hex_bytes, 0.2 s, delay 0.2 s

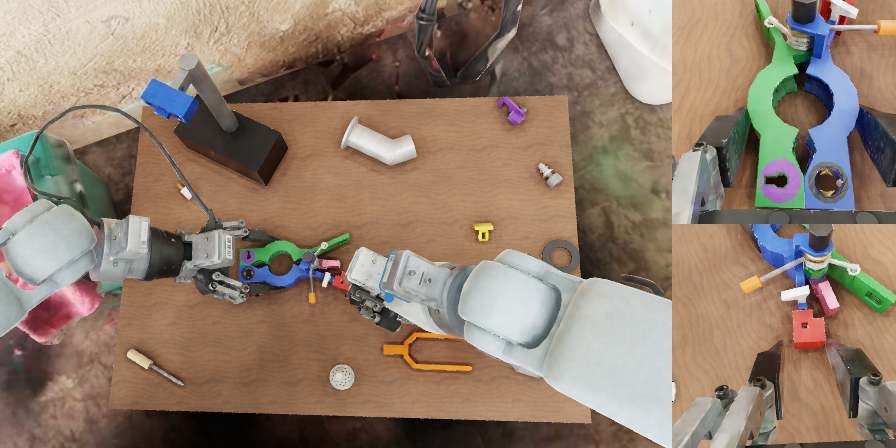R -67 837 140, -55 81 21, 36 0 93, 29. L -174 854 175, 76 64 4, 5 0 -100, 63. Camera 967, -11 96 26, 99 11 0

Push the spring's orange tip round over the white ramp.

83F7C57F978E734992B8A80080080080080080083F
